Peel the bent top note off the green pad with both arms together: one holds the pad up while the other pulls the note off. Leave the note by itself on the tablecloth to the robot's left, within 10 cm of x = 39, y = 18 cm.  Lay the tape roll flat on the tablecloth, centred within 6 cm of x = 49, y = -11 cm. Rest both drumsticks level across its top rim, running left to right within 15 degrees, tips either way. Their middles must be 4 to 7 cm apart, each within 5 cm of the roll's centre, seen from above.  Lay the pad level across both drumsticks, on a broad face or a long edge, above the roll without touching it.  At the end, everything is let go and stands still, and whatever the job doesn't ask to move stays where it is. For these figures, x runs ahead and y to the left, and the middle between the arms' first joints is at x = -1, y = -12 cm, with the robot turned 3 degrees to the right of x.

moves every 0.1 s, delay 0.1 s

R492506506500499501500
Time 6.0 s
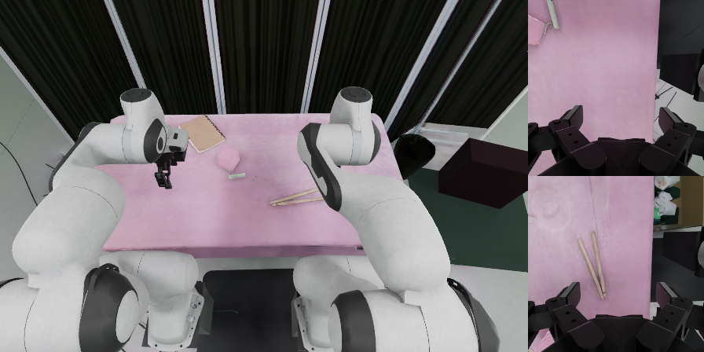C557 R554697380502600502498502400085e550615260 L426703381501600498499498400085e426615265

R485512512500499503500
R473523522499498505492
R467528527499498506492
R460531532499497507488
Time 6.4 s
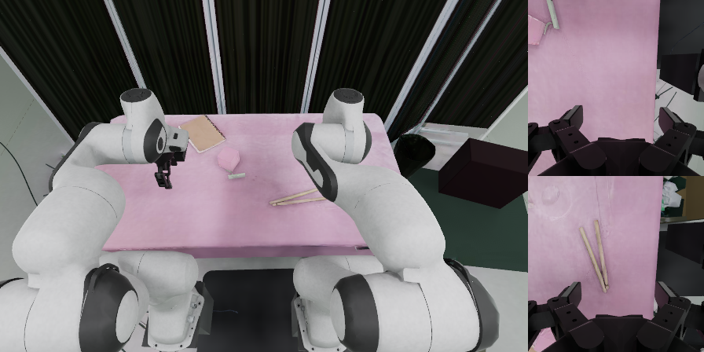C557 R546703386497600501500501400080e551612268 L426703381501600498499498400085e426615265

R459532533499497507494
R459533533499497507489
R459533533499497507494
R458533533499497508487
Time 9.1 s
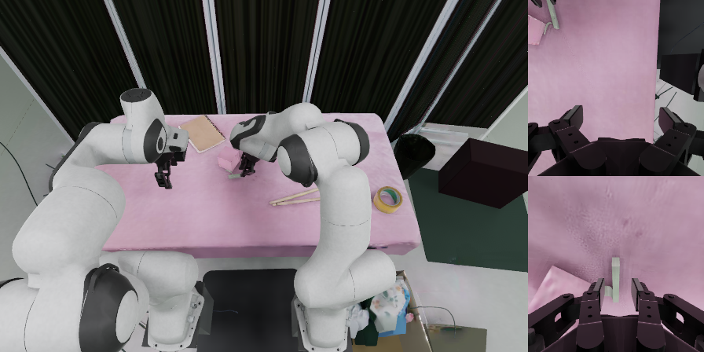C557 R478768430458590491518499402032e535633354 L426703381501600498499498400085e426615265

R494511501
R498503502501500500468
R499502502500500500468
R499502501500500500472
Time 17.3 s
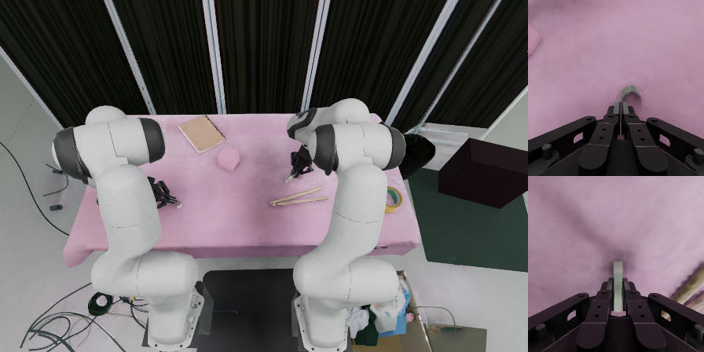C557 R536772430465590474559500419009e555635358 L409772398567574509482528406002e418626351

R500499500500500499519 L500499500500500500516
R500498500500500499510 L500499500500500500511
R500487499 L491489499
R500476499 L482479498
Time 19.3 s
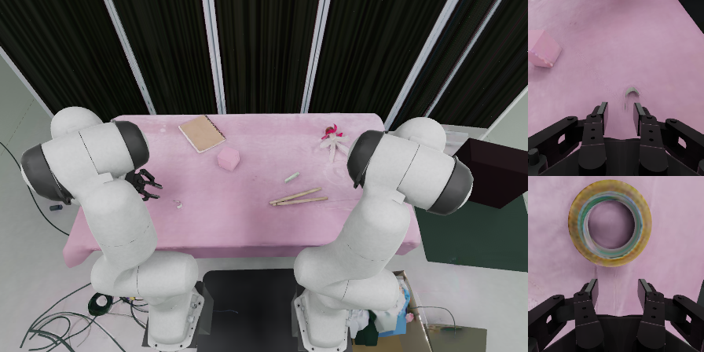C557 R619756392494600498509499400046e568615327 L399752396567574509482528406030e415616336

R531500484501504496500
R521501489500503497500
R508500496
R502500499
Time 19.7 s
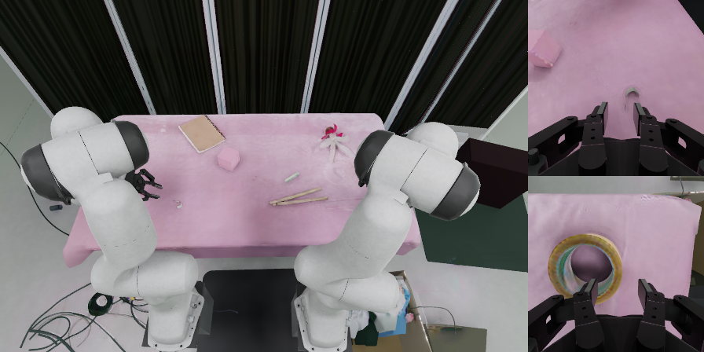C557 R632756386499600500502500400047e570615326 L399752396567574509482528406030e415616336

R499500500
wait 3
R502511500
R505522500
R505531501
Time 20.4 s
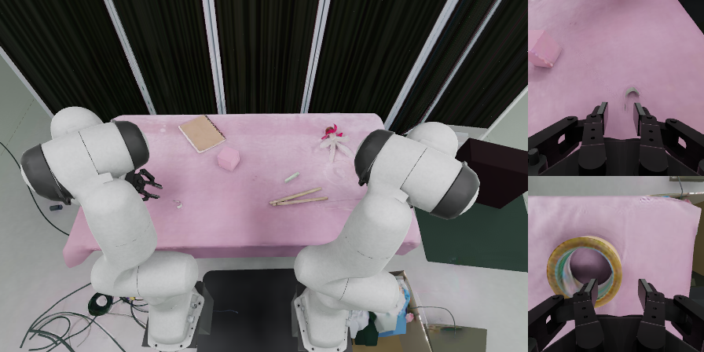C557 R632758386500600499502499400047e571616328 L399752396567574509482528406030e415616336

R502530502
R500518502
R500510501
R501502500501500500460
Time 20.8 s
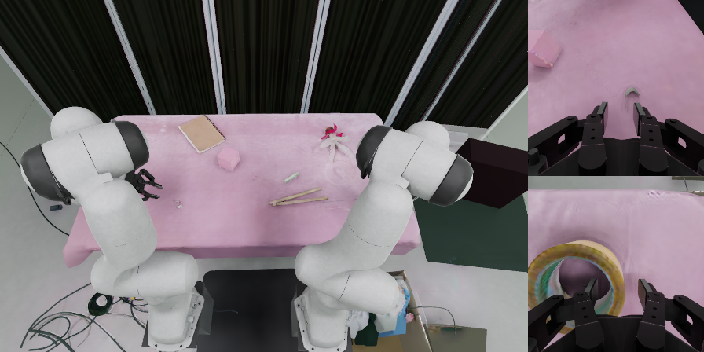C557 R633769386500600499502499400047e575621336 L399752396567574509482528406030e415616336

R500501500501500500460
R500501500500500500460
R500501500500500500467
R500500500500500500476
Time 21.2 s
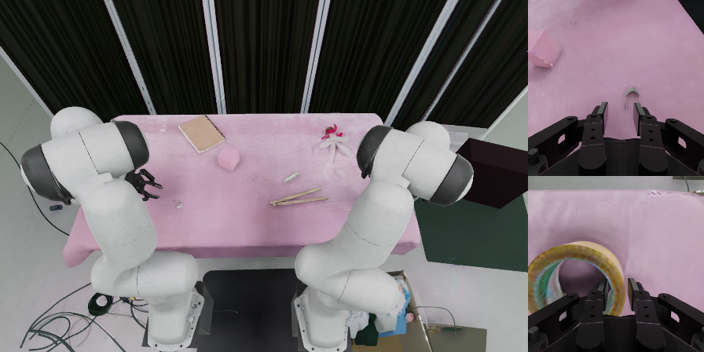C557 R633769386500600500502500400020e575621336 L399752396567574509482528406030e415616336

R500500500500500500485
R500500500500500500485
R498488500500500500485
R497476500
R475470503
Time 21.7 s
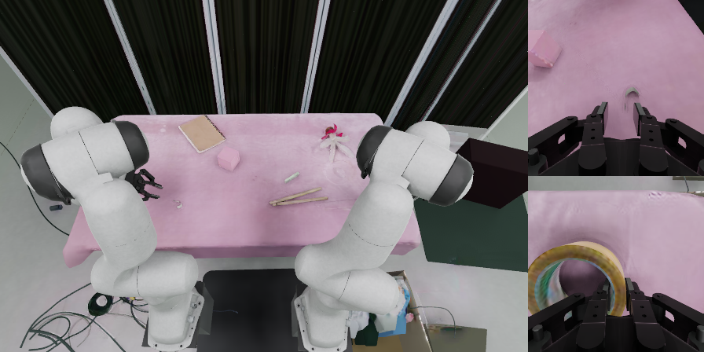C557 R633769386500600500502500400016e575621336 L399752396567574509482528406030e415616336

R455474505
R437487508
R437493509
R439497509
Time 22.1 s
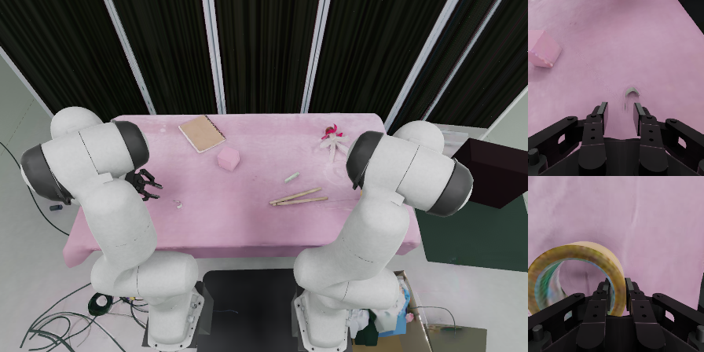C557 R614759390500600499502499400016e566614326 L399752396567574509482528406030e415616336

R438498509
R437498510
R438499509
R438499510
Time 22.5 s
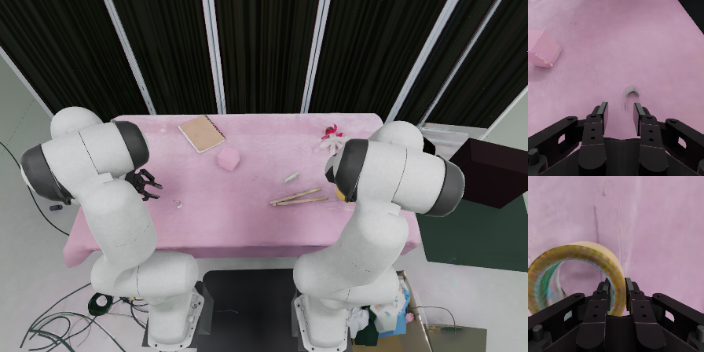C557 R590758393500600499502499400016e560611322 L399752396567574509482528406030e415616336

R438499510
R438498510
R438498510
R438498510
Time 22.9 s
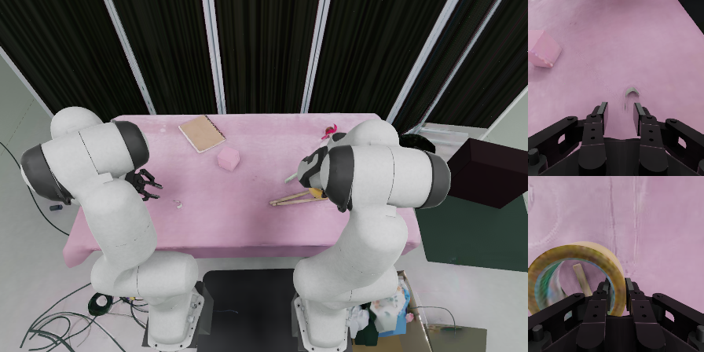C557 R563758398500600499502499400016e554611321 L399752396567574509482528406030e415616336

R438499511
R439500511
R439500511
R439500511
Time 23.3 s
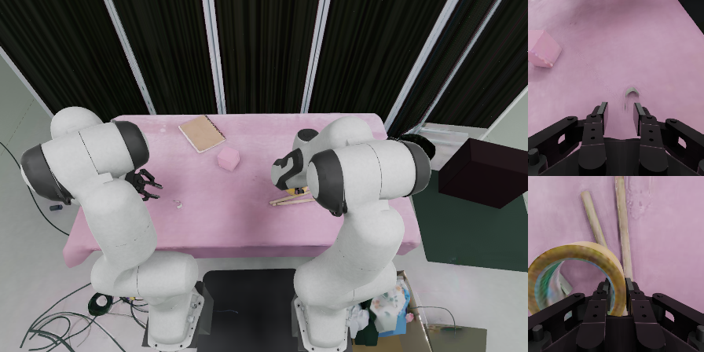C557 R533758402500600500502500400016e547612324 L399752396567574509482528406030e415616336

R439500511
R439501512
R438501512
R441506511
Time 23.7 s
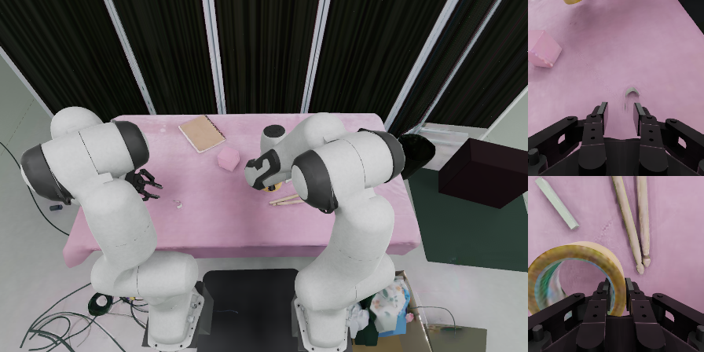C557 R506758406500600500502500400016e539615330 L399752396567574509482528406030e415616336

R444510511
R464519508
R480524506
R497520503
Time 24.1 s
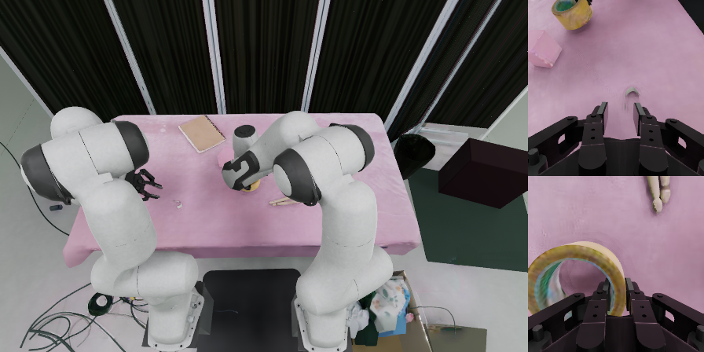C557 R486764409500600499502499400016e531622338 L399752396567574509482528406030e415616336

R499512503
R499502501
hold
hold
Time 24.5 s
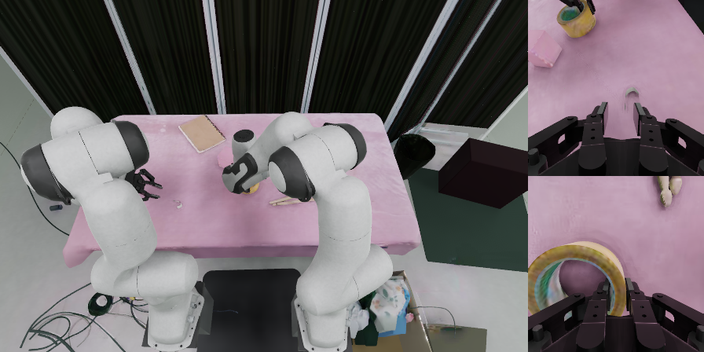C557 R485769410500600499502499400016e529625342 L399752396567574509482528406030e415616336

hold
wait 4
R500499500500500500529
R500499500500500500529
R500499500500500500529
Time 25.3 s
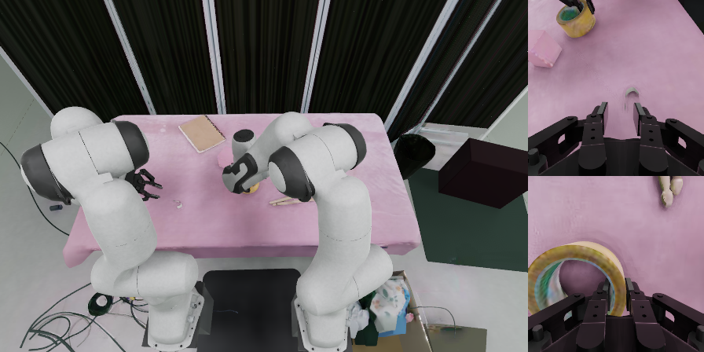C557 R485769410500600500502500400020e529624342 L399752396567574509482528406030e415616336

R501499499500500500519
R501488499500500500510
R501476499
R516465498499498500500
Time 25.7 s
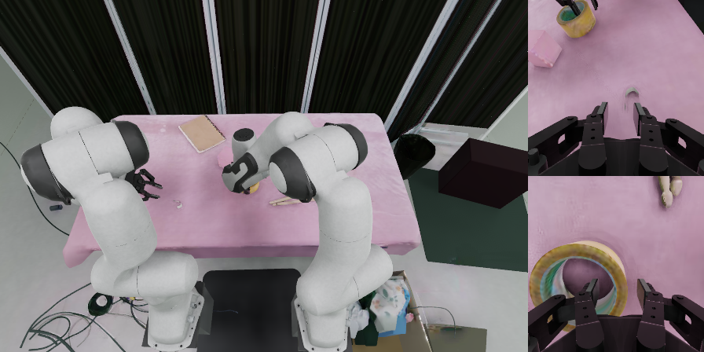C557 R485766411500600500502500400044e530623340 L399752396567574509482528406030e415616336

R531464496499496500500
R553478496499493501494
R562490495500490501494
R566501495500491501493
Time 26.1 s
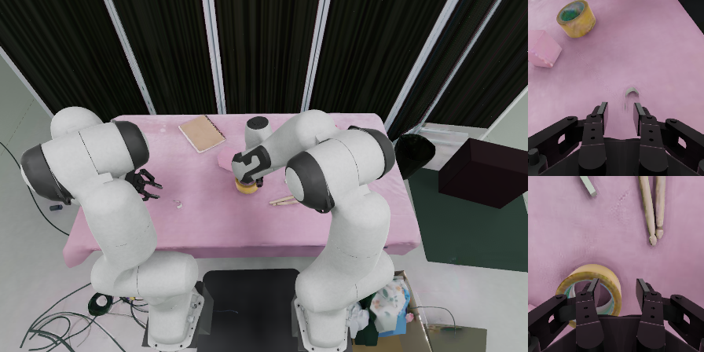C557 R501754410500600500510500401040e538615330 L399752396567574509482528406030e415616336

R565500497500492501500
R564501496499492501495
R564503497500491500500
R557510497500492500495
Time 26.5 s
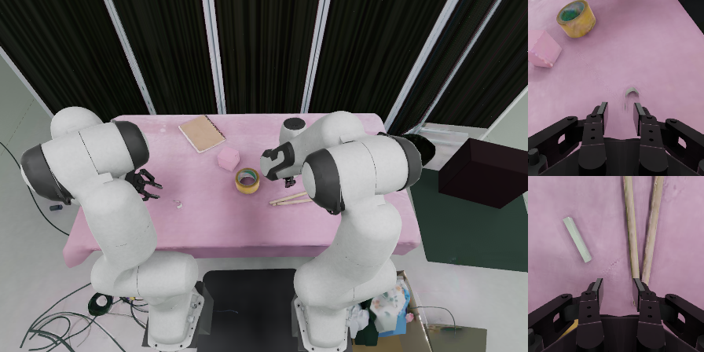C557 R525754409500600499521499402034e545613326 L399752396567574509482528406030e415616336

R549515497500493500500
R528519499500495501500
R514520500501497501500
R501512500
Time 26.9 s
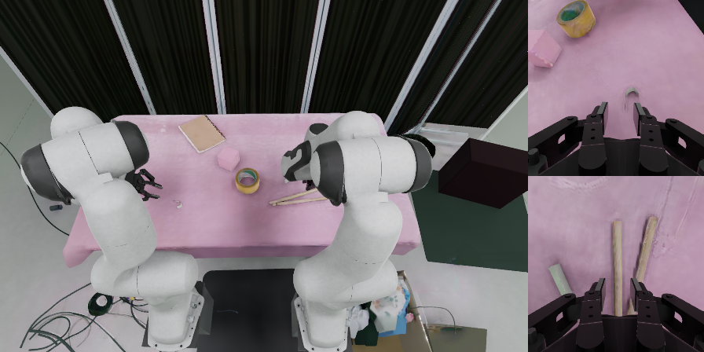C557 R547760408500600500531500405029e550614329 L399752396567574509482528406030e415616336

R499503500
hold
hold
hold
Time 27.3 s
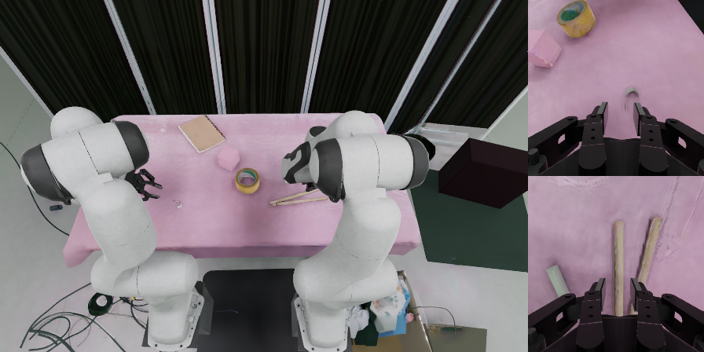C557 R547762409500600500532500405029e550615331 L399752396567574509482528406030e415616336

hold
R503510500
R507520502
R508528503
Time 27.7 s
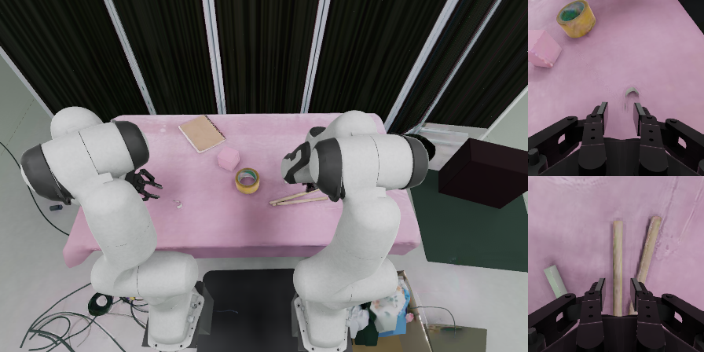C557 R547764408500600500532500405029e550615333 L399752396567574509482528406030e415616336

R506528504
R502518503
R500510502
R500504501500500500471
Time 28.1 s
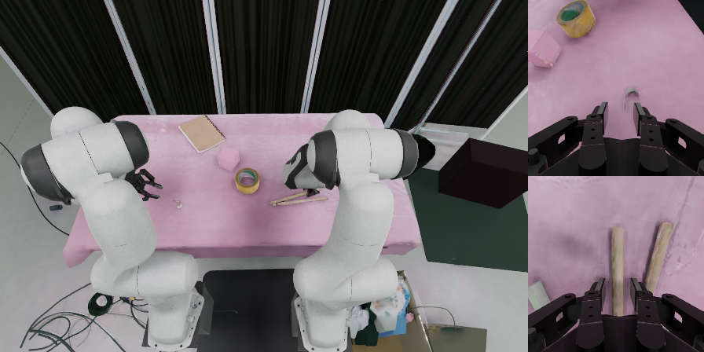C557 R549773409500600500532500405029e550620341 L399752396567574509482528406030e415616336

R500502501500500500471
R500502501500500500474
R500501501500500500484
R500501500500500500487
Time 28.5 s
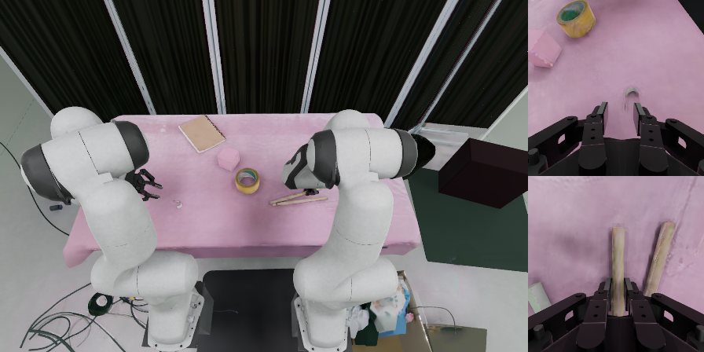C557 R549774409500600500532500405014e550620341 L399752396567574509482528406030e415616336

R500501500500500500487
R500490500500500500487
R500478500
R492460502500503500490
R484453504500506500490
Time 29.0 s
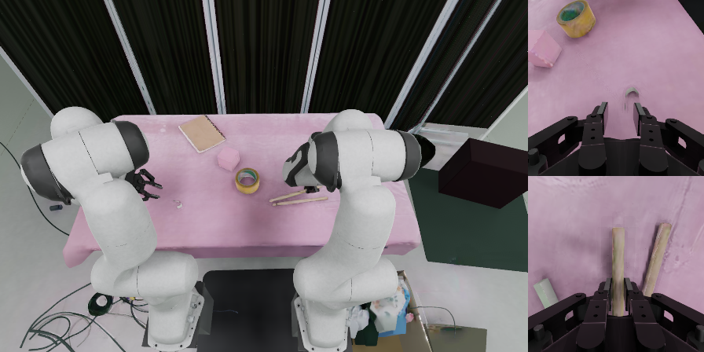C557 R549768410500600500531500405014e550618337 L399752396567574509482528406030e415616336

R464462511499508500490
R451474517499509500490
R442490522499508500490
R444496522500508499490
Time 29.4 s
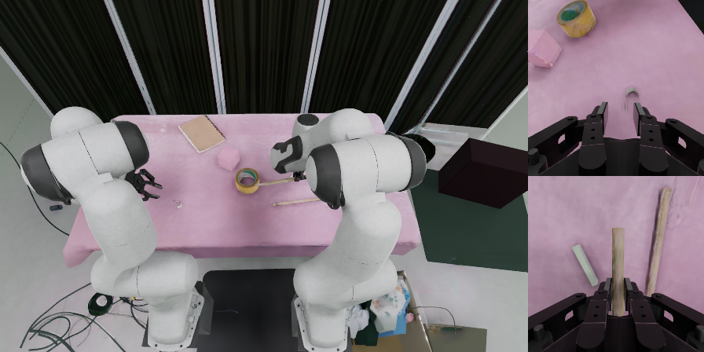C557 R532753415499600500520500402014e547614329 L399752396567574509482528406030e415616336

R446502522500508499490
R444503523500509499490
R448507521499508499490
R454510519499506499490
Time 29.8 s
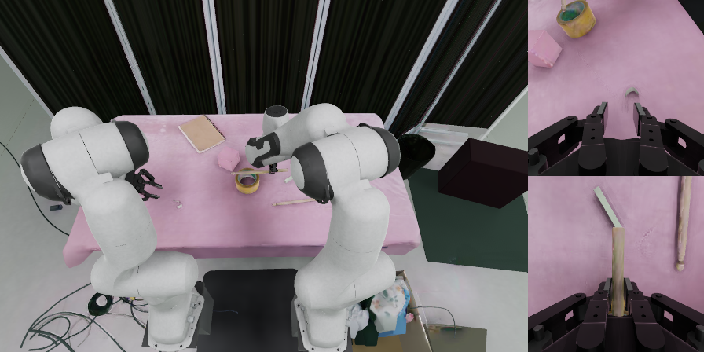C557 R508753423499600500507500400014e540618336 L399752396567574509482528406030e415616336

R474516513500504500490
R489519507
R500516503
R500510502
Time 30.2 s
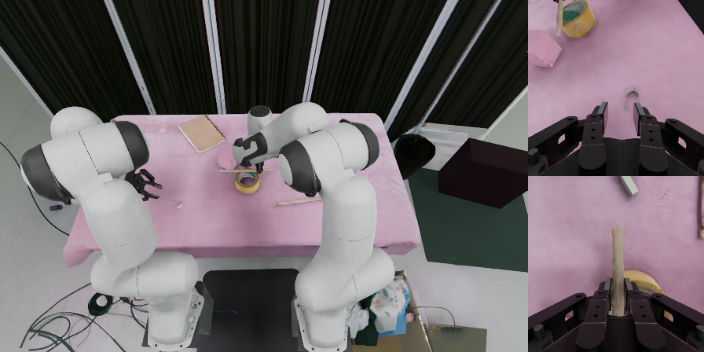C557 R498759427499600499503499400014e535624343 L399752396567574509482528406030e415616336

R500503501
hold
hold
hold
R500501501500501499517
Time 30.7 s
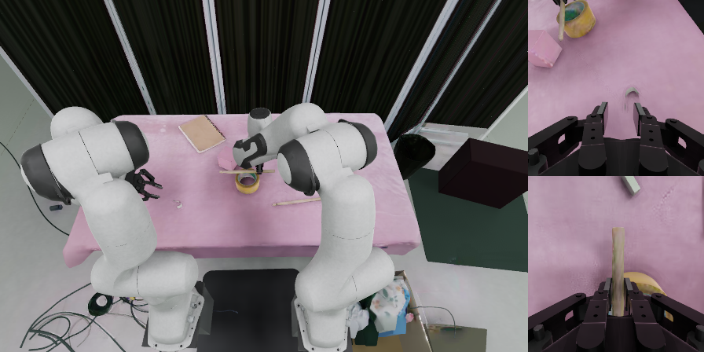C557 R498761428499600499503499400014e534625344 L399752396567574509482528406030e415616336

R500500501500501499517
R500500501500500500517
R500499500500500500508
R503488499
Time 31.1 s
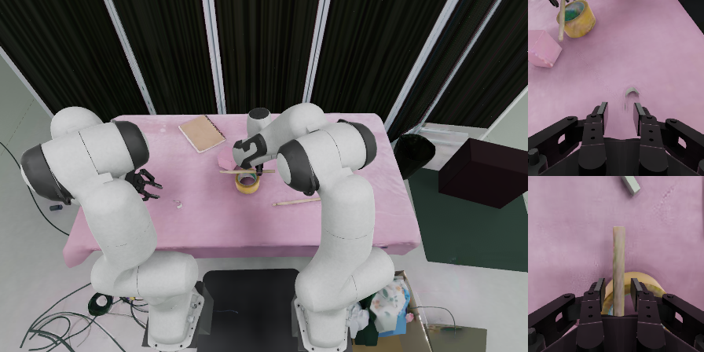C557 R497761428500600500502500400030e534624344 L399752396567574509482528406030e415616336

R504476498
R524473484500498500500
R543480470499497500500
R558492461500497501505
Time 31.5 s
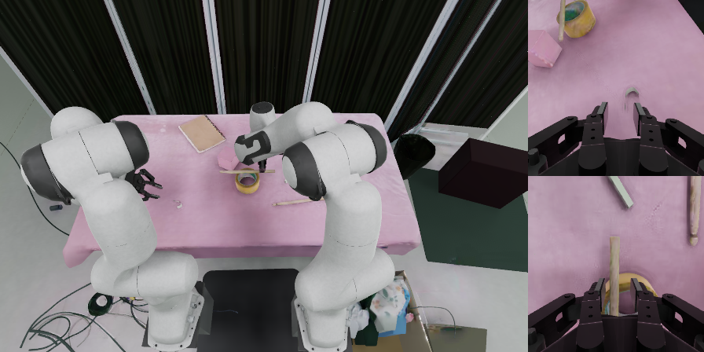C557 R504753424500600500504500400030e538620337 L399752396567574509482528406030e415616336

R557495463501496501505
R554501462500496501506
R555504461500496500500
R549512467501496500500
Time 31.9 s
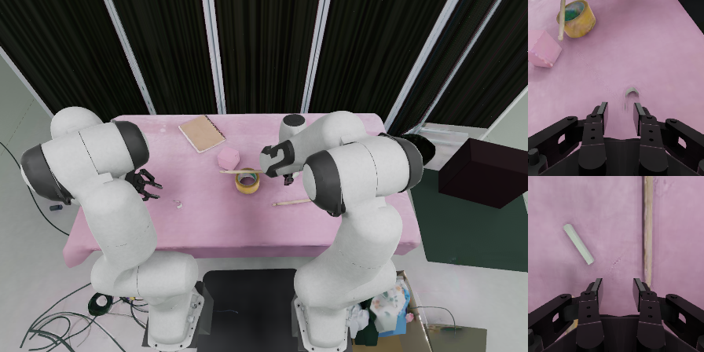C557 R528752409500600499509499400036e546612324 L399752396567574509482528406030e415616336

R543519471501497500500
R524523484
R511521494500498501500
R500511501
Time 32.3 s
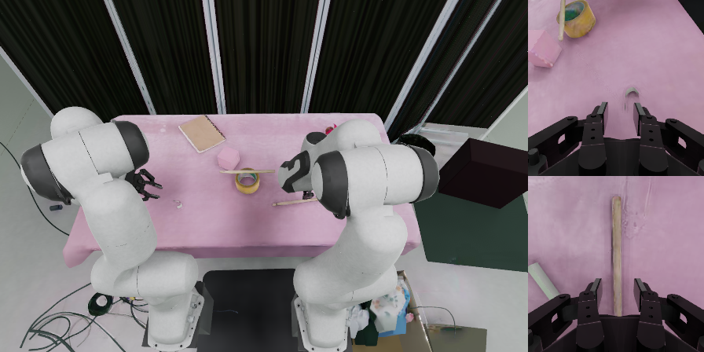C557 R543759398500600500513500401037e549611321 L399752396567574509482528406030e415616336

R500504501
R500498501
hold
hold
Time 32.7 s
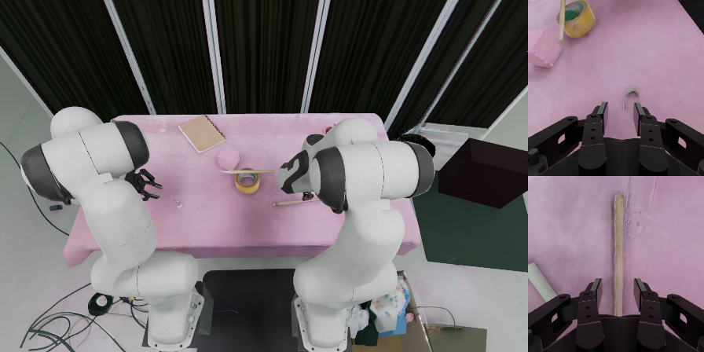C557 R543761399500600500514500401037e549612325 L399752396567574509482528406030e415616336

hold
R498510499
R496521499
R495531500
R496531502
R497519503
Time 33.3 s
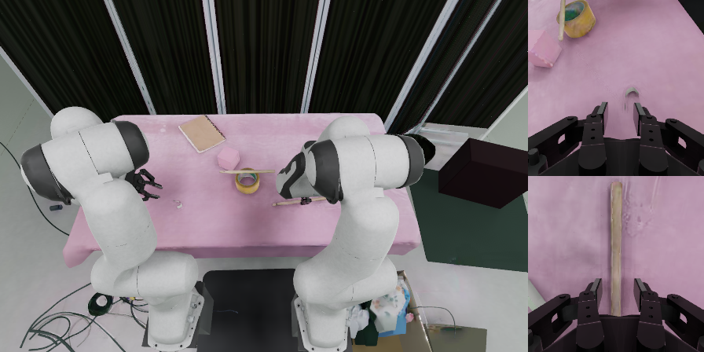C557 R542770398499600499514499401037e548615332 L399752396567574509482528406030e415616336

R498511502
R499503501501501500463
R500502501500501500463
R500502500500500500466
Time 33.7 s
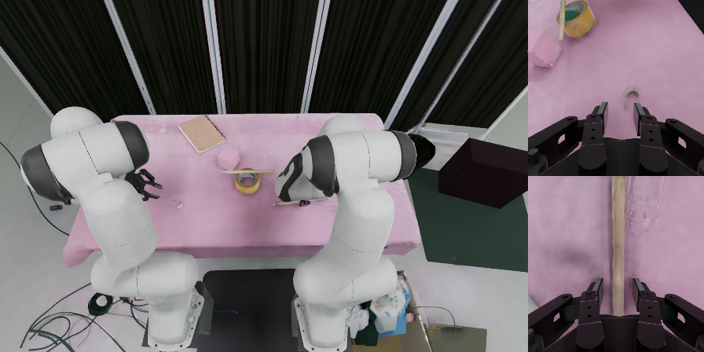C557 R541774398499600500513500401029e547617337 L399752396567574509482528406030e415616336

R500502501500500500476
R500501501500500500485
R500502501500500500487
R500502501500500500487
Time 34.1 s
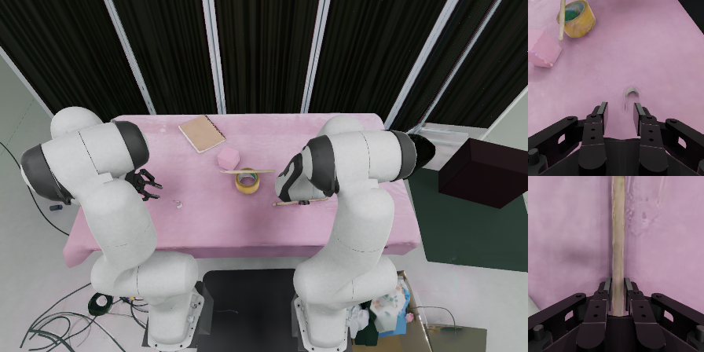C557 R541774398499600500513500401014e547618337 L399752396567574509482528406030e415616336

R500502501500500500487
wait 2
R499490501
R499478500
R488459503500502499490
R479449504500503499490
R459459509500503500490
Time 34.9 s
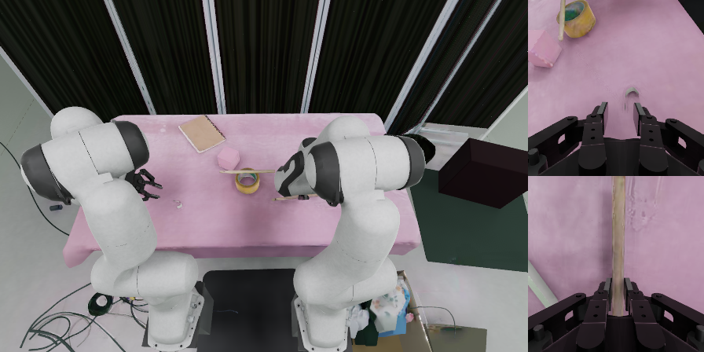C557 R538763400500600500512500401014e547614329 L399752396567574509482528406030e415616336

R449472514499503500490
R440488518499503500490
R439494519499503499490
R442500519500503499490
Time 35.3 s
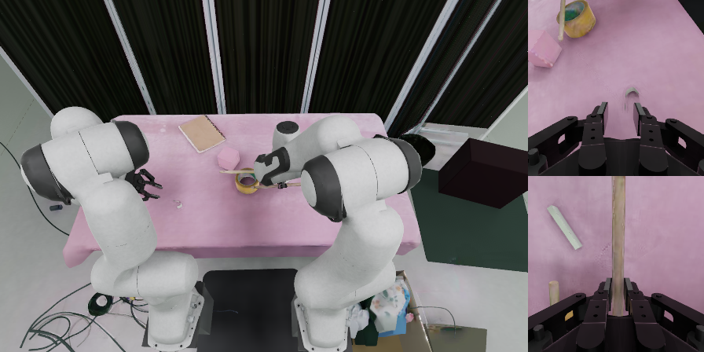C557 R516753406499600500508500400014e543612324 L399752396567574509482528406030e415616336

R442501519500503499490
R446504518500503500490
R450506516500503499490
R470513511
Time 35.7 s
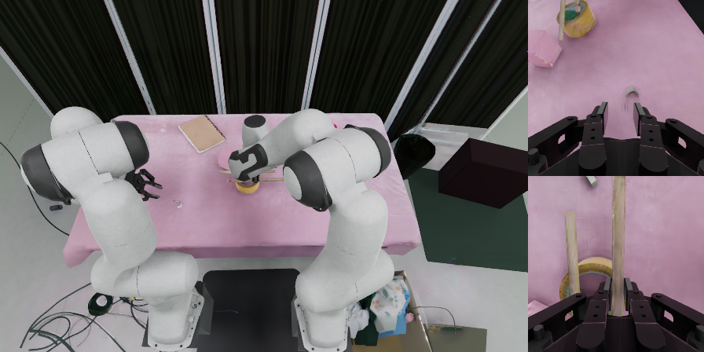C557 R491754413499600500504500400014e535617333 L399752396567574509482528406030e415616336

R485517506
R500514503
R501508503
hold
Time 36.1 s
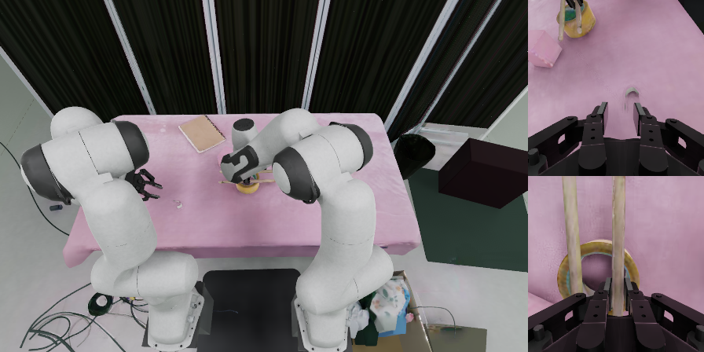C557 R485761415500600500503500400014e531622339 L399752396567574509482528406030e415616336

hold
hold
hold
R500499500500501500517
R501499500500501500517
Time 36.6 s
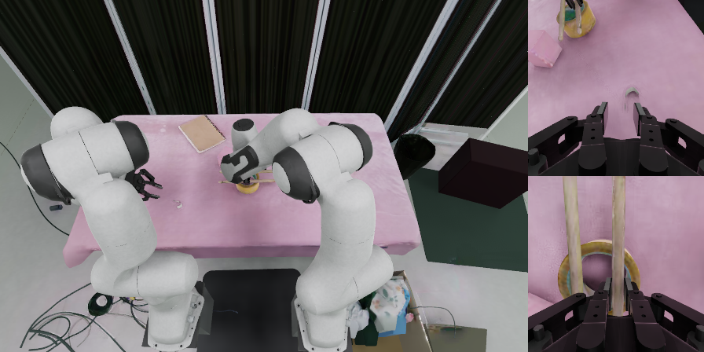C557 R485761415500600500502500400014e531622340 L399752396567574509482528406030e415616336

R501499500500500500517
R500498500500500500508
R502487500500499500500
R503476501500498500500
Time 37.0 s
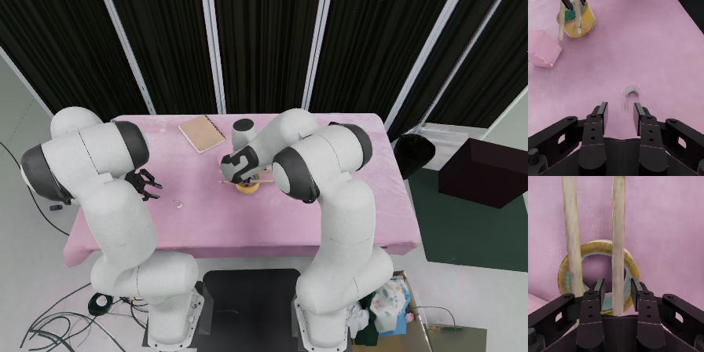C557 R485761415500600500502500400031e531622339 L399752396567574509482528406030e415616336

R525471504499491500500
R545476508499485500500
R562489512499483501500
R562494512500481501500
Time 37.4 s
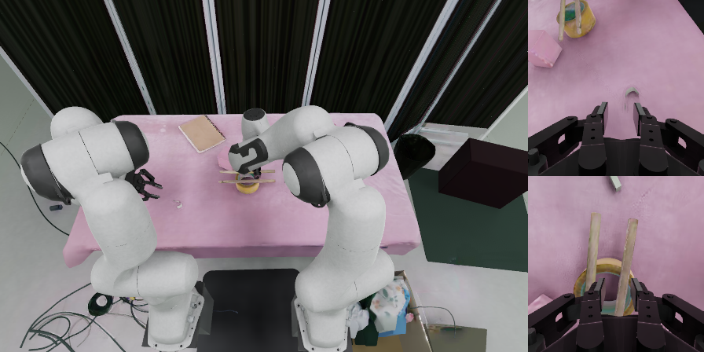C557 R498752419501600500518500402030e537618335 L399752396567574509482528406030e415616336

R559500511500480501506
R560503512500480500506
R551513511500482500506
R541521510500484501500
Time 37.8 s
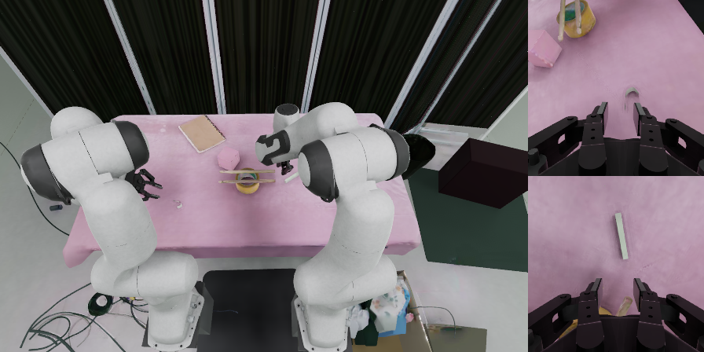C557 R523753424500600500546500411037e545617336 L399752396567574509482528406030e415616336

R521524505500489501500
R510519503500493500500
R499507501500496500500
hold
